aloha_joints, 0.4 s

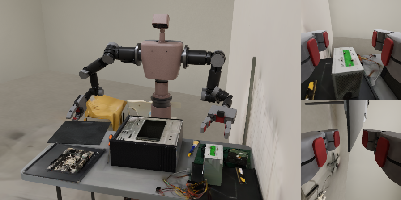R joints -122 36 21 -56 -103 90 88, 258 -645 4, 97 2 -25, 25 1 97, 59. L joints -89 -96 88 -116 -21 34 23, 677 416 241, 98 -17 -10, -17 -98 0, 106. Camera 2072 432 912, -91 -23 -34, -24 97 0
[-1.557, -1.679, 1.533, -2.021, -0.369, 0.593, 0.410, 1.00, -2.128, 0.627, 0.361, -0.972, -1.792, 1.574, 1.538, 0.55]

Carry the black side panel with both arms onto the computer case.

[-1.557, -1.679, 1.533, -2.021, -0.369, 0.593, 0.410, 1.00, -2.087, 0.604, 0.361, -0.961, -1.815, 1.538, 1.569, 0.52]
